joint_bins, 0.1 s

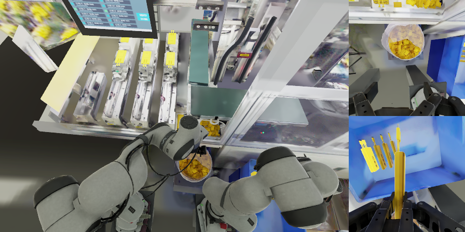R joints -43 2 -33 -148 10 141 30, 110 -624 96, 4 17 -98, -91 41 3, 18. L joints -32 -30 -18 -150 -18 125 -36, 238 -91 281, -2 -14 -99, -5 -99 14, 88. Camera -86 3 1206, 52 2 -85, 6 -100 2

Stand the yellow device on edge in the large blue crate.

114 148 146 133 157 147 98 0 128 128 128 128 128 128 128 254
